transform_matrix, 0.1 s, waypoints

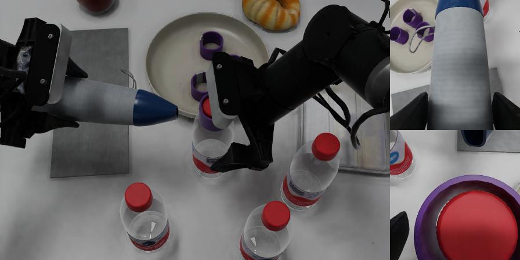R 314 -18 116, -16 55 -82, 97 26 -2, 84. L 306 164 177, 29 -46 -84, -94 0 -33, 54. Camera 30 -34 688, 45 7 -89, 16 -99 0
right matrix: -0.204 0.965 -0.162 0.314 0.796 0.260 0.547 -0.018 0.570 -0.018 -0.821 0.116; gripper: 0.084
left matrix: -0.148 -0.945 0.293 0.306 -0.887 -0.004 -0.461 0.164 0.437 -0.328 -0.838 0.177; gripper: 0.054

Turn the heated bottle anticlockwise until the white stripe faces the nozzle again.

right matrix: 0.248 0.957 0.149 0.314 0.779 -0.289 0.556 -0.018 0.576 -0.022 -0.817 0.114; gripper: 0.085
left matrix: -0.156 -0.942 0.297 0.306 -0.884 -0.001 -0.468 0.164 0.441 -0.335 -0.833 0.178; gripper: 0.030
